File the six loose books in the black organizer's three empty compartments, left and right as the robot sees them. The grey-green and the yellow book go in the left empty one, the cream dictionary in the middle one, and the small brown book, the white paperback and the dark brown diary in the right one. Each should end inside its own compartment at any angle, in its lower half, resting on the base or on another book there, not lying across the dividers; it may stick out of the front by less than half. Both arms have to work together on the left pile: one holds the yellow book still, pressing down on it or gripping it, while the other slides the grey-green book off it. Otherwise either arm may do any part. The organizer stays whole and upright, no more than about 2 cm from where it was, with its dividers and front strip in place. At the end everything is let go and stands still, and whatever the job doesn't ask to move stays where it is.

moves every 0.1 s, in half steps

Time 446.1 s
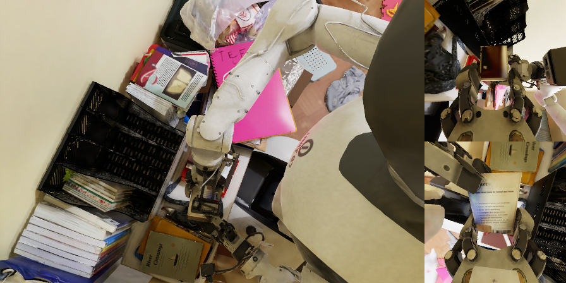C581 R495709239491580441401500515081e548646336 L496704226428521566505406534060e595636162

R500500500500500500520
R500502500500500500517
hold
hold
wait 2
R503478519
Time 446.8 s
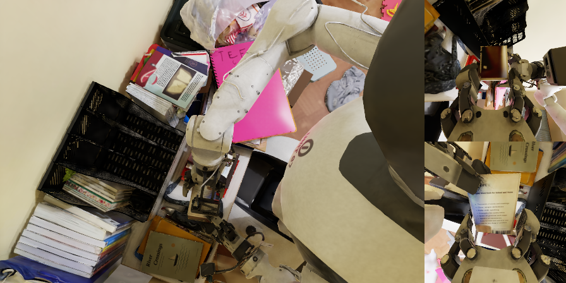C581 R495709239492580441401501515099e549646337 L496704226428521566505406535060e595636162

R507456539500502500500
R504442553
R501462533
R506476542501508502500
R516478557502516499500
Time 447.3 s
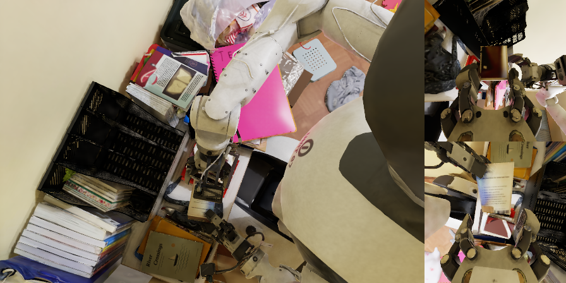C581 R497700249489580442402501520099e554642345 L496704226428521566505406534060e595637163

R513480563503516501500
R516480559503516501500e553502539 L484492523486504504490
R520484566502520499500e563504540 L467482544473508506490
R516490549500516500500 L467474541482506505490e494514502
R516492549502514499500 L466474542480506506490e489520498
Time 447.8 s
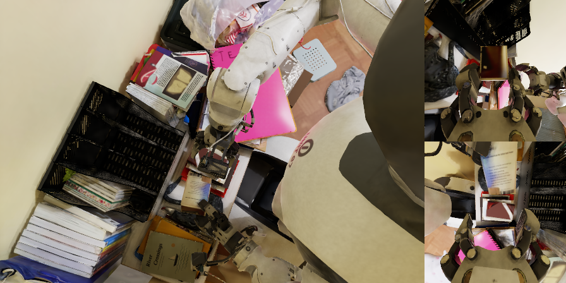C581 R501696263481581445406501534099e567641355 L491701233430529565509413548060e594639164

R519490554502518499500 L463480549470508506490
R514494546502514499500 L468472543482506505490
R512494540500512500500 L466472542482506505490
R514492546500514500500 L462480547472508504490
R511494538502512499500 L466472542482506505490
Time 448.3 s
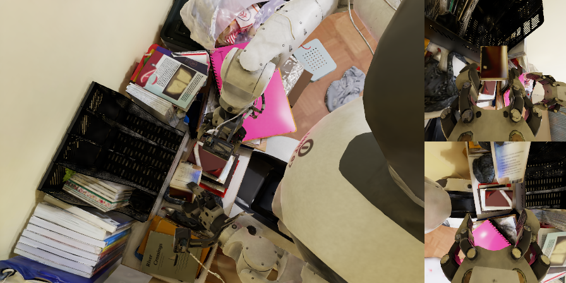C581 R505695274475582449411501545099e578639360 L483697243433542561515427567060e590648167

R512494535502512499500 L464472543480508506490e460558508
R514492539501514502500e544500512 L458482549468510507490e440578514
R509494532501510502500e534504508 L467476541483506507490
R511496527502508499500 L466476539483506507490
R511496531502510499500 L459488539467508505490
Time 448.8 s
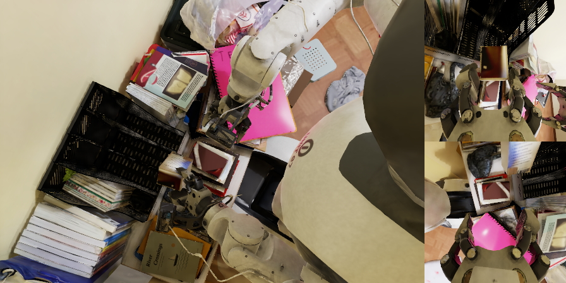C581 R507694282470583453415500553099e586638363 L475694252435554554522446581060e577663171

R512496535502512499500 L451478552467510508490
R509494532500510500500 L449480553467512508490
R509494528500508500500 L450486548467512508490
R508496523500508500500 L448486544466510511490
R508498519500508500500 L450490543465510509490
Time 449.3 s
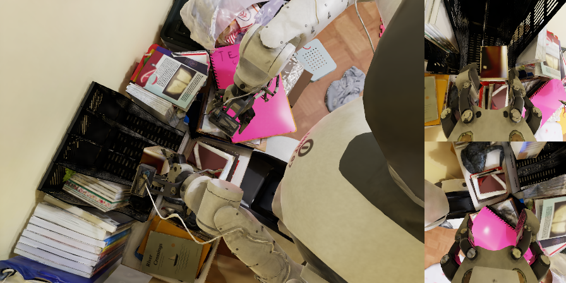C581 R510693289467583456420500560099e593636364 L463692263437566540533476591060e551679183

R506498516 L451490542466510506490
R503498512500504500500 L452506539466510503490
R502496511 L452524539465510502490
R503496508 L468550524477506494490e477500556
R502498506 L483558511489500491490e511498538
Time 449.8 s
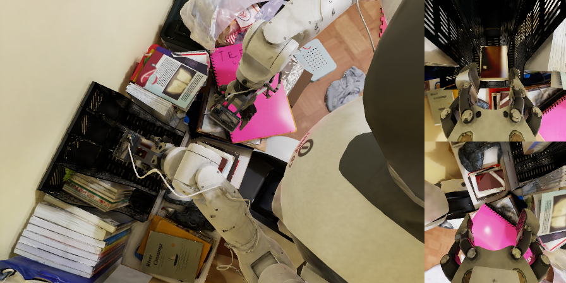C581 R510693291466583457421500562099e595635365 L454698271440575527542500591060e534682197

R501498502500502500500 L494562499494496487490
L495538496496498493490
R501498502 L493528497497498495490
L493530497498498494490e508498512
L495532496498498494490e511498512
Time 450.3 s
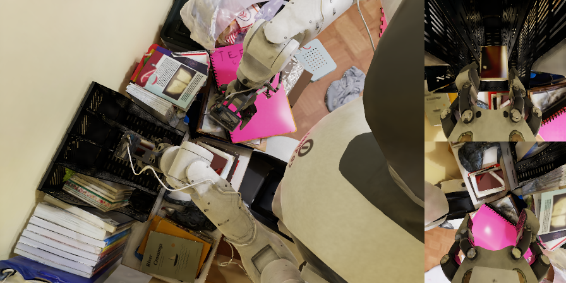C581 R510692292465583457422500562099e596635365 L453708272445580525541500591060e536682199

L498526497
L498522497498498497490
L498518497
L496516498498498497490
L496516498
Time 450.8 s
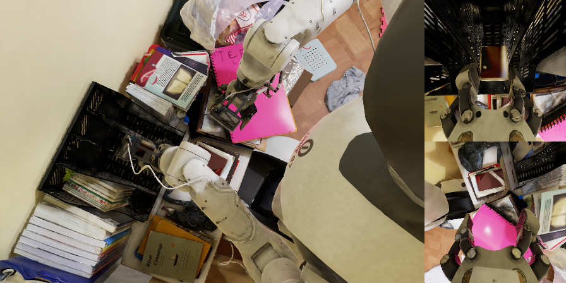C581 R511692292465583457422500562099e596635365 L453713272447581524541501591060e537682200

L496516498498498497490
L496512498
L496506498
L498502497
L498500497
L496500498
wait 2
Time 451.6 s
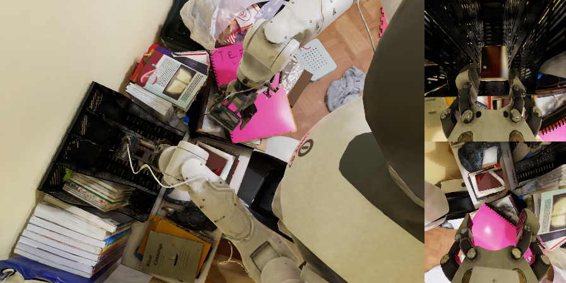C581 R511692292465583457422500563099e596635365 L453715271448582523541501591060e536681201

L499500498500498500519
L499500498500500500519
L500500500499500498515
hold
L502504499
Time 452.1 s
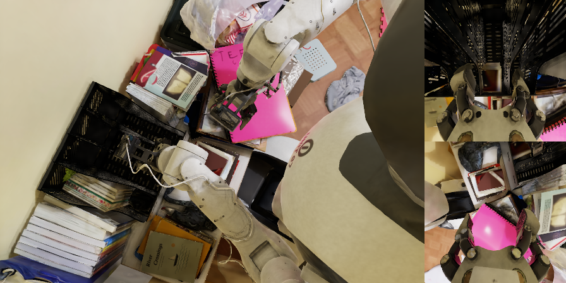C581 R510692292465583457422500563099e596635365 L452714271448582522540501591077e536681201

L503504498
hold
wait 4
R500500500500500500460 L513474491507500507534
R500500500500500500460 L525448483513502513534
R500500500500500500460 L533436481513502516523
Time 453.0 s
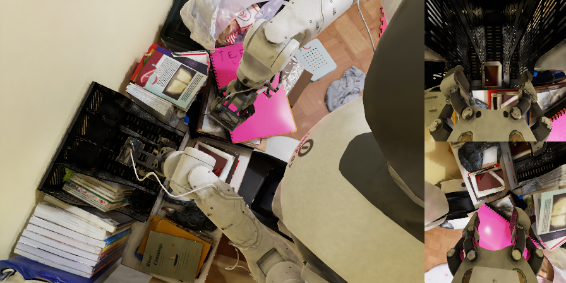C581 R510692292465583457422500563063e596635365 L455708269443578526540498592108e541681196

R500500500500500500460 L524458489508502509506
R500500500500500500460 L524474472511502509500
R500500500500500500460 L526476449516502513500
R500500500500500500473 L533480435516502513500
R500500500500500500489 L522488454508500509500e553480450
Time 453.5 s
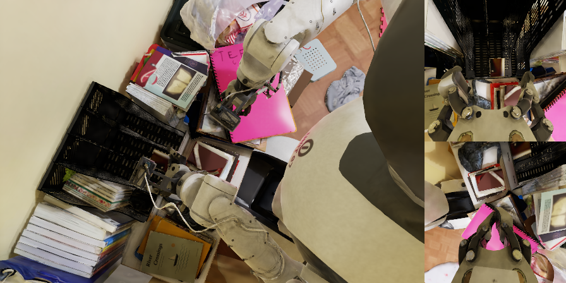C581 R510692292465583457422500563000e595635365 L462701259436568536542492590111e553678181

R491512475499500503500 L524498453509494503500e559474458
R480522448499498506500 L525498445517490503500
R483530427496494505500 L532504428517490503500
R489522452 L521506452510494501500
R491524453498498501500 L521512459511490498500
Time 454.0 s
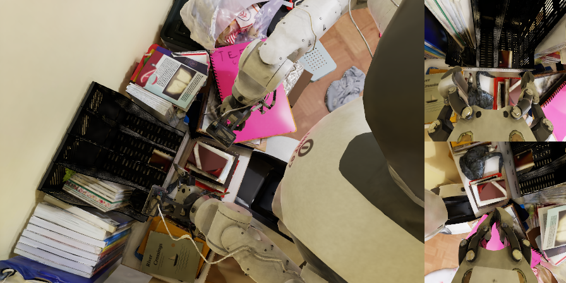C581 R506696282462581456422497562000e587640362 L467701247432562540536481591111e568669170

R479528444499498506500 L523510458516484499500
R483530427496496505500 L529518447516482494500
R482532430498496504500e461548466 L529518450516482492500
R482532430499496506500e462550461 L527518451517480493500
R482528433496498505500 L526518456516482494500
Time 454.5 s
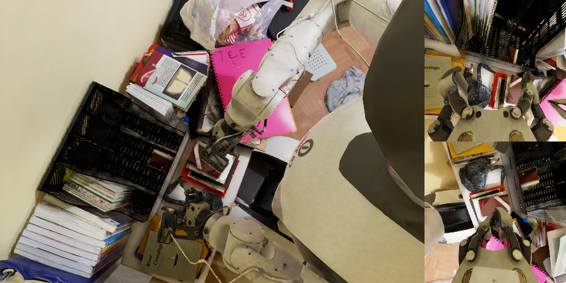C581 R500703267458579455421492561000e577650355 L473704236428558538520465591111e582658167

R480530434496498505500 L526522456516480492500
R480532434499498506500 L525522455518480491500
R483530439498498504500 L524520457513482491500
R482528440496498505500 L526520456513480491500
R476532439499498506500 L528520455519478492500
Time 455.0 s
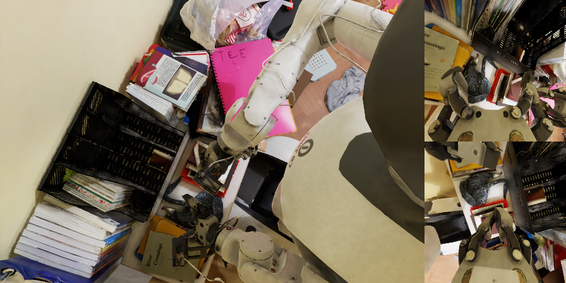C581 R493710252453575454422489561000e569657346 L479708226426557534501450586111e592647169

R484528443499498506500e479534454 L523520458514482493500e516464487
R481528443499500506500e482536452 L524522457514482493500e512466482
R476532439496502505500 L528522455517480493500
R482524447496500505500 L524522460512482492500
R483528449499500506500 L524522460513480491500
